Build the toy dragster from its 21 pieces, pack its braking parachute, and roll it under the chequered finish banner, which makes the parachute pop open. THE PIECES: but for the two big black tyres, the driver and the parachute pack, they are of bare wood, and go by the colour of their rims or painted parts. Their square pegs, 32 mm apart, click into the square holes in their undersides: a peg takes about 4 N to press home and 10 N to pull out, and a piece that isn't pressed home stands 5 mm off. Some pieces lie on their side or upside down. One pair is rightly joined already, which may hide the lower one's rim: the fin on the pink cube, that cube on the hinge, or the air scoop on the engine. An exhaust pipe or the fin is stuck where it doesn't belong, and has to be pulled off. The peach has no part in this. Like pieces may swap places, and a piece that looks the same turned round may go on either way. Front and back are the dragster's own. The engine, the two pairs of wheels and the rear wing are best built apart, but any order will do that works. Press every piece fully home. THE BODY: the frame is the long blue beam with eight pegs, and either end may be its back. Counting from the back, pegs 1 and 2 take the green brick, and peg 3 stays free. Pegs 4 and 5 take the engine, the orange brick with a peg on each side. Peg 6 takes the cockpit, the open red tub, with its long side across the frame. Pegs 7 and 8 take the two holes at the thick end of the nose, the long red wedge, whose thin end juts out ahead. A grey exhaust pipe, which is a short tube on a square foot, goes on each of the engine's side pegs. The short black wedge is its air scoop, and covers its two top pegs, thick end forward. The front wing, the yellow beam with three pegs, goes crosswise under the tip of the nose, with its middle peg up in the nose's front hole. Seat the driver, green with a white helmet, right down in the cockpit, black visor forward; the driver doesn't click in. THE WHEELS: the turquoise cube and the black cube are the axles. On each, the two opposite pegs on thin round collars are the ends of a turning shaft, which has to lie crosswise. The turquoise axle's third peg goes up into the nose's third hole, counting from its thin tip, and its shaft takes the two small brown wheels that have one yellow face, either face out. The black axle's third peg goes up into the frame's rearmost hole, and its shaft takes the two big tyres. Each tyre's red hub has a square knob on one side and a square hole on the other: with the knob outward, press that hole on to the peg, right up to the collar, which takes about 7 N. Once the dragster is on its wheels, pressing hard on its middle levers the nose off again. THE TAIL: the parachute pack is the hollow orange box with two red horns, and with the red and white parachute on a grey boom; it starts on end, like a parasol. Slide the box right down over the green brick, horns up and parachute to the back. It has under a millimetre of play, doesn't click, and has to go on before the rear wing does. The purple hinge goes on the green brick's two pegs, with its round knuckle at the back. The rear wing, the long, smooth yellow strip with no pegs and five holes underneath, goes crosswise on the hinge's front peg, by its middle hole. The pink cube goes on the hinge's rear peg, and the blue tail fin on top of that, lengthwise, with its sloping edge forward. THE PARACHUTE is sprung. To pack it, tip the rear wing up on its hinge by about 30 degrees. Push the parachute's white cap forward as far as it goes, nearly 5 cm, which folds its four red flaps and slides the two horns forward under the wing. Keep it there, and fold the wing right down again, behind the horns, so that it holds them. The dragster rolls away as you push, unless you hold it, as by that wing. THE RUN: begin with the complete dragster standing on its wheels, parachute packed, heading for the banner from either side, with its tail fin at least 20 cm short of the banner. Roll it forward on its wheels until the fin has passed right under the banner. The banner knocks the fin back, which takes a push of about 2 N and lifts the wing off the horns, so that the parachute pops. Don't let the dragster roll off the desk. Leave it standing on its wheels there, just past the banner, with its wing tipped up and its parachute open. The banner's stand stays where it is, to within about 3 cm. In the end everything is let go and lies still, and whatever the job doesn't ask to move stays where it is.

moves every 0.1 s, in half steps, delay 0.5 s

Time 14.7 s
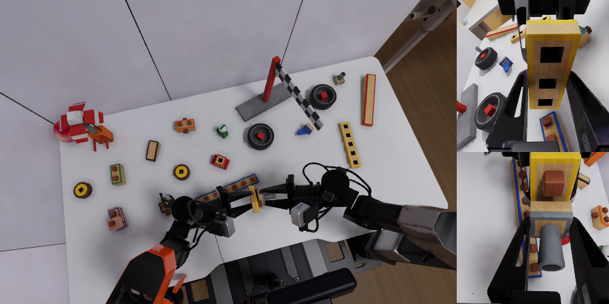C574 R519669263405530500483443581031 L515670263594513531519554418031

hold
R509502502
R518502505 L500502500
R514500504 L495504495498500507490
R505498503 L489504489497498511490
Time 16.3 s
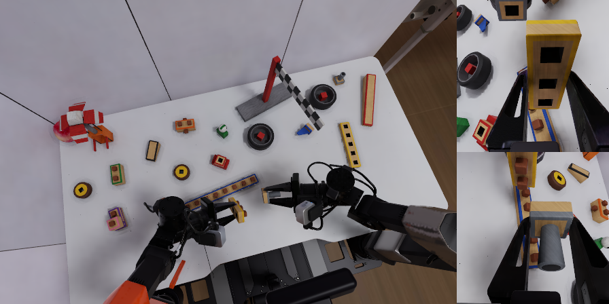C574 R522669264405530501483444581031 L502675256585541532509549413031

L427502477489492528490
L448500485495494518490
L447502488495494518490
L436506480492494525490
L446502484491492521490
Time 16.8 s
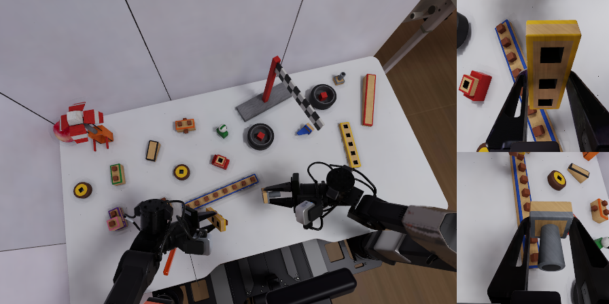C574 R522669264405530501483444581031 L488678249572563530501542409031

L446502486493494519490
L435508483492494523490
L442508485491492521490
L442506485491494519490
L434508481490496524490
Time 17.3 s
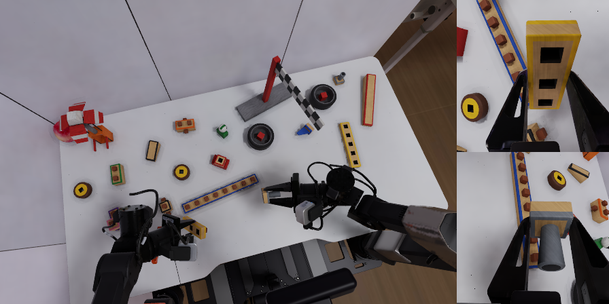C574 R522669264405530501483444581031 L473680244556578528497535406031

L441508483491492519490
L442508485493494519490
L433510481490494524490
L437510484491494521490
L438510486493494521490
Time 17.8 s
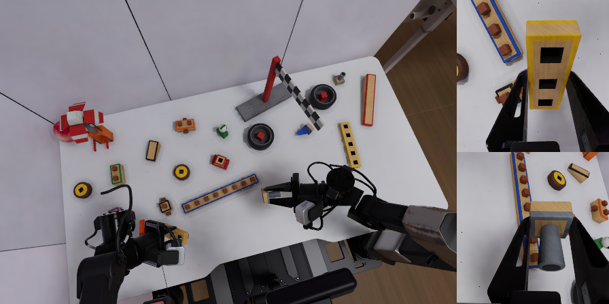C574 R522669264405530501483444581030 L459682239539589523494528404031

L431512484492494523490
L434510485491494521490
L434512485493494519490
L429516483491494521490
L431516482491492521490
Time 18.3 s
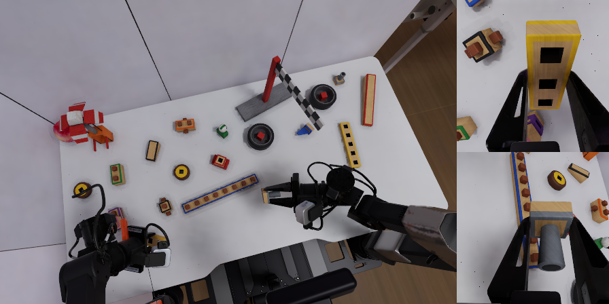C574 R522669264405530501483444581030 L444684235520596518493520402031

L431518484491494521490
L429520484491494521490
L429522483491494519490
L457516487494496510490
L462516490496496509490
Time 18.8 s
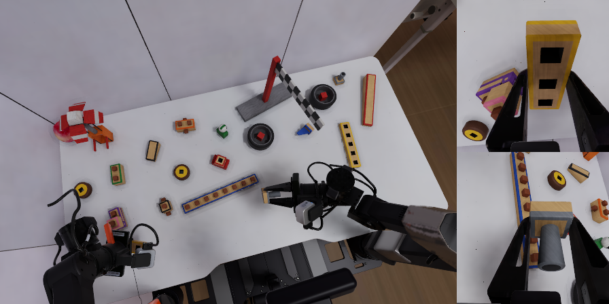C574 R522669264405530501483444581030 L427687231501599511493511401031

L458516491495498512490
L456516491495496512490
L465516493496496507490
L471512494497498505490
L482508495
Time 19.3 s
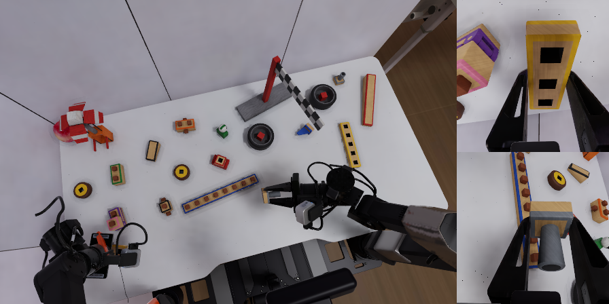C574 R522669264405530501483444581030 L412691228485599505495504400031

L486506496499498502490
L487508497497500505490
L484508496
L485508498499500502490
L484508496499498502490
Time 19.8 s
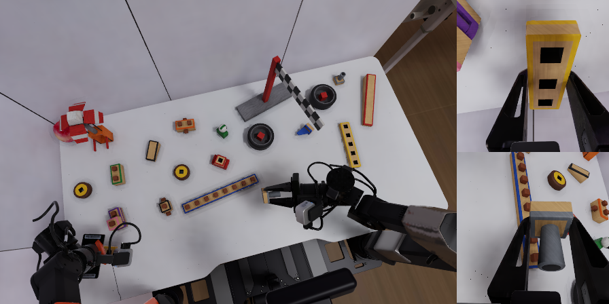C574 R522669264405530501483444581030 L404694226478597502497501400031

L484508496499498502490
L491506496
L496504499
hold
hold
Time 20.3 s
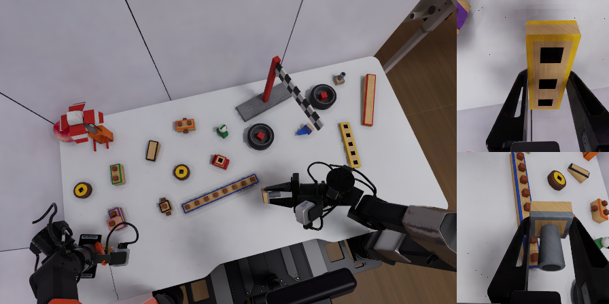C574 R522669264405530501483444581030 L400695226475597501497500400031

L501510496
L502522493499496498490
L502524491
L500522494
L501518498
L504516501
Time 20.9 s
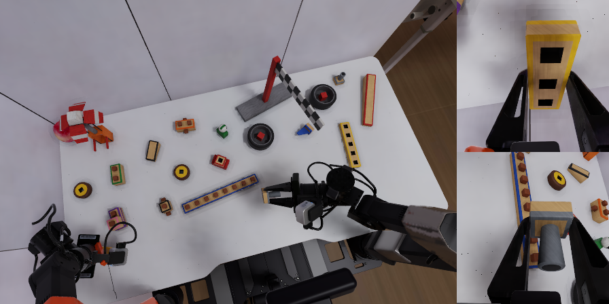C574 R522669264405530501483444581030 L399696226474596501498500400031

L502510501499502498523
L502506501499502498523
L502506501499500498519
hold
hold
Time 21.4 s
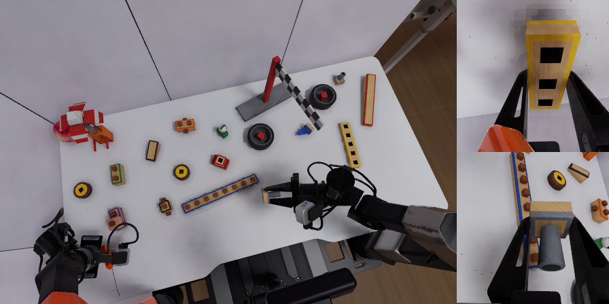C574 R522669264405530501483444581030 L399701225474597500499499400031

hold
hold
L502480499
L504460499499500502500
L512438513506494498500
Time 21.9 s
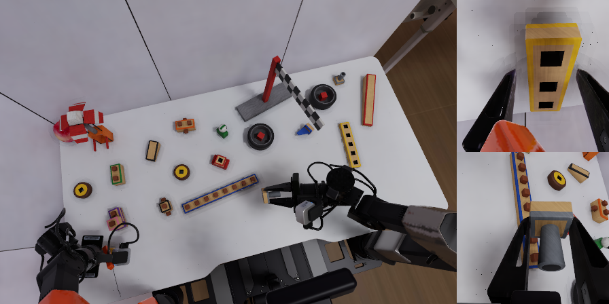C574 R522669264405530501483444581031 L399702225475597499499499400052

L521428530513488494500
L527438546518482489500
L532452555519478486500
L535464559519478484506
L538470560519478484506
L538474562519478484507
L540478562519478484500
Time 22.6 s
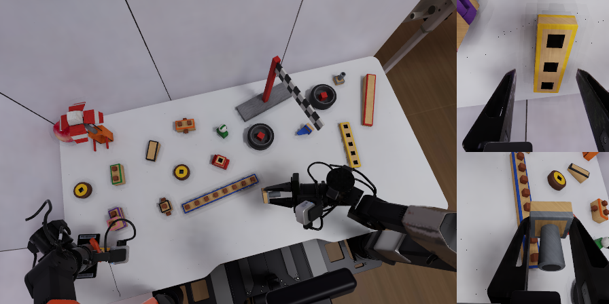C574 R522669264405530501483444581031 L403692227480598502506503400052

L539482564519478486507
L539482564519478486505
L539484566521478486506
L542486567521478486500
L543492565520478484506
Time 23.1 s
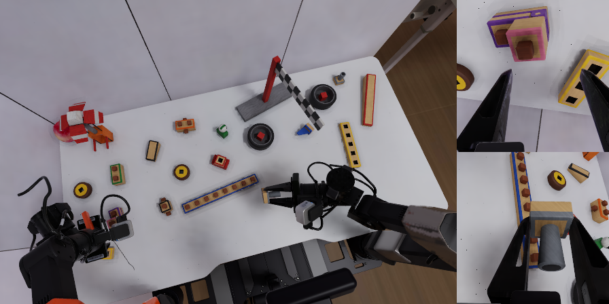C574 R522669264405530501483444581031 L412684242491598515530517406059

L543494565520478484500
L542496563519476484505
L544498562519478484500
L542500563519478484505
L542502561519478484500
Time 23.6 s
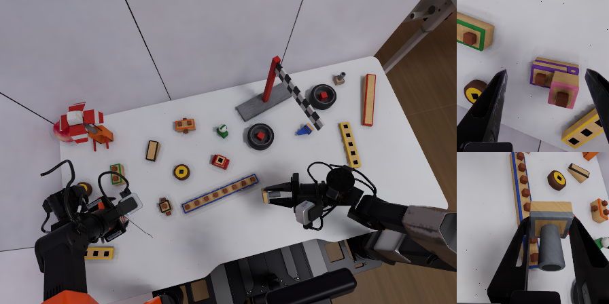C574 R522669264405530501483444581031 L422681257500595531554526420068

L542506561519478486506
L544506562519478486500
L544508562519478484505
L544510562519478484500
L542512563517478485500
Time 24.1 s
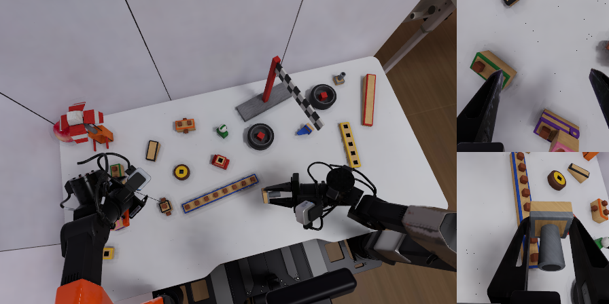C574 R522669264405530501483444581031 L432679273504588548575529440075

L544514562517478485500
L542516563519476484500
L542518563519476484500
L529514536510488491500
L529516538510488491500
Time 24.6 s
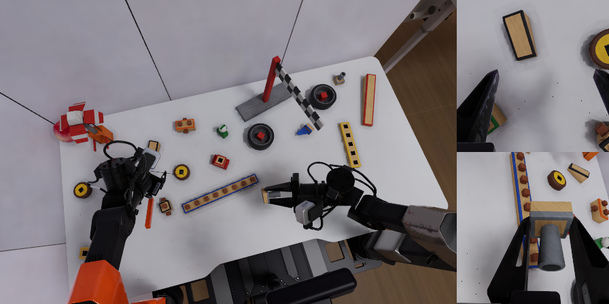C574 R522669264405530501483444581031 L442680289503578563590526464082

L529516550515480487500
L525514539512488492500
L525522539510488491500
L524518547513480488500
L526514542512486490500
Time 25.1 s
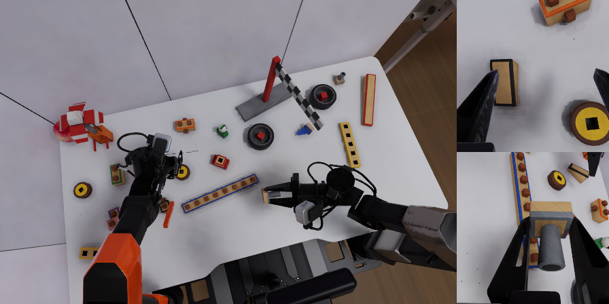C574 R522669264405530501483444581031 L450683303499568573597518485082

L522520533509490493500
L515516531509488493500
L515512531509490493500
L513514525507492494500
L510508520507494496500
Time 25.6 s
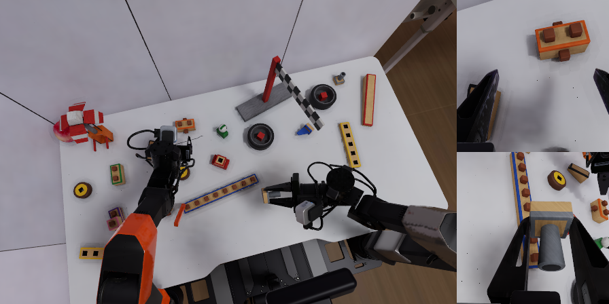C574 R522669264405530501483444581031 L456687313493559580600509502082

L507506517506496498500
L506506515503496497500
L506506513503494497500
L506506513505494496500
L506506515505496496500
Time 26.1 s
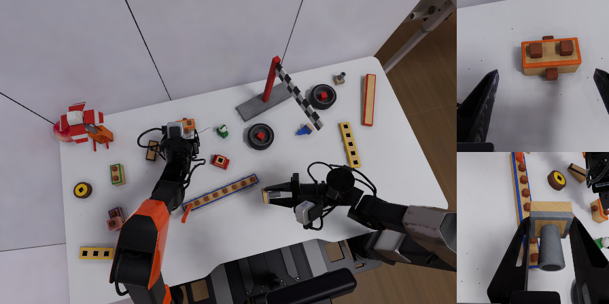C574 R522669264405530501483444581031 L459691319490555583599503510082

L503504510
L500500506
L499494504
L499494502
L499494502
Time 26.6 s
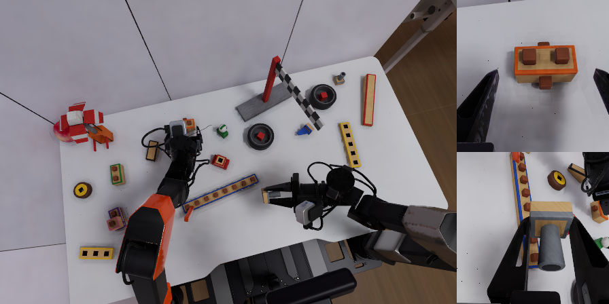C574 R522669264405530501483444581031 L461693322488552584599500514082

L499494502
L501496502
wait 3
R504498501494500500490 L494508510503500503500
R509498502488500501490 L489516520505498505500
R516500504478500504490 L489534526
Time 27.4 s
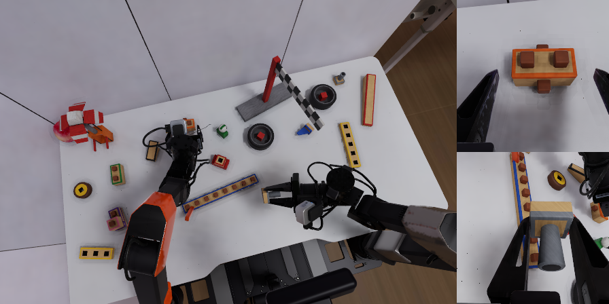C574 R522669264405530501483444581031 L461694323487552585599500515082

R518502505472500506490 L492546525500500500500
R521504507468500505490 L491540521
R518504505466498503490 L492532515
R514506506471500502490 L492512508500500500460
R510506506478500502490 L495498505502500499460
R490504501488500501490 L495496504502500499460
R473504499 L494496502502500501460
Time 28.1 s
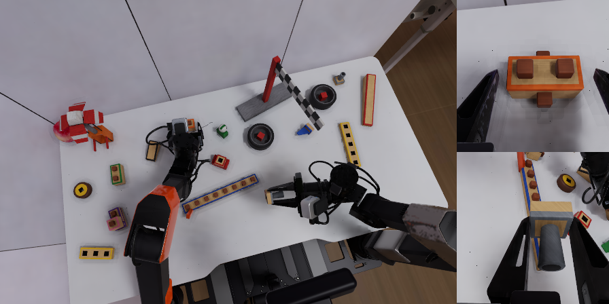C574 R524669263404527494483458589031 L460699328487549586599500515082

R476502496 L494496502501500502460
R488502495 L494498500500500500460
L498480499
L501460498
L515442487502510501490
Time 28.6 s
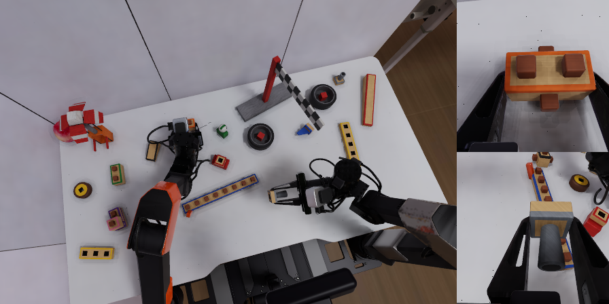C574 R525669264403523489483475595031 L460702329487549586599500515063

L525434478505520503490
L537444461504530505490
L542456449504534505490
L529478463501522504490
L529480461503522503490
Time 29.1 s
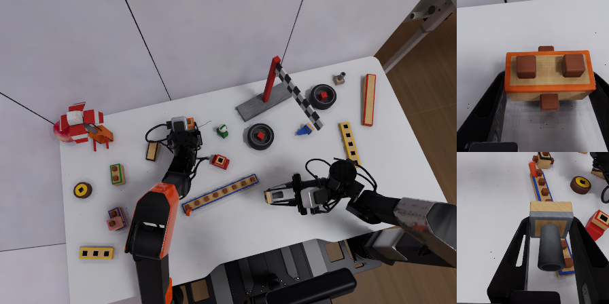C574 R523670263404524488482475595031 L460698329488550586599500514063

L540478451504530505490
L530486460501520504490
L532480460503522503490
L542480451504530505490
L530488460501522504490
